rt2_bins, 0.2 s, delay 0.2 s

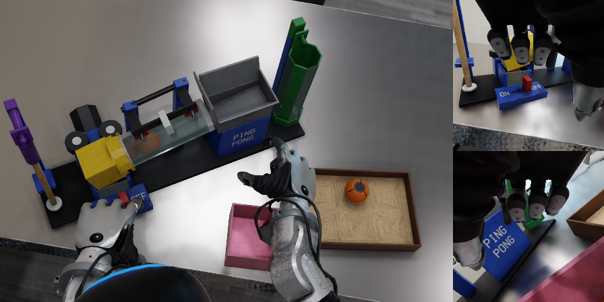R 326 -236 72, 71 53 -46, -61 79 -3, 54, tips 5 -68 140, 6 -142 137, 15 -88 86, 26 -93 78, 38 -100 70. L 269 -23 79, -4 -42 -91, 96 -25 7, 64, tips -2 65 132, -2 151 131, 11 95 81, 26 99 78, 41 103 69. Camera 2 12 865, 40 -24 -89, -34 -94 9

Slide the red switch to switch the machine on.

0 118 108 127 120 136 117 101 128 128 128 128 128 128 128 128 128 128 128 128 128 128 128 128 128 128 128 128 128 70 128 128 128 128 128 128 128 128 128 128 128 128 128 128 128
